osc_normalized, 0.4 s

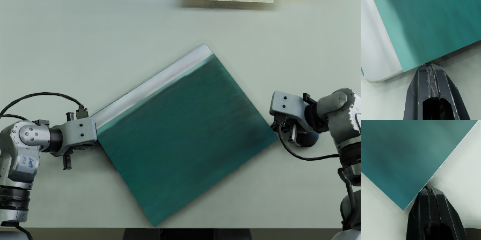R 276 -204 12, -6 49 -87, 94 -26 -21, 0. L 239 207 12, 8 -54 -84, -98 -21 4, 0. Camera 144 10 702, 21 0 -98, 1 -100 0

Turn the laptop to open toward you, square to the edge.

[-0.110, 0.021, 0.012, 0.036, -0.067, 0.055, 1.00, 0.130, -0.015, 0.003, 0.038, 0.039, 0.107, 1.00]
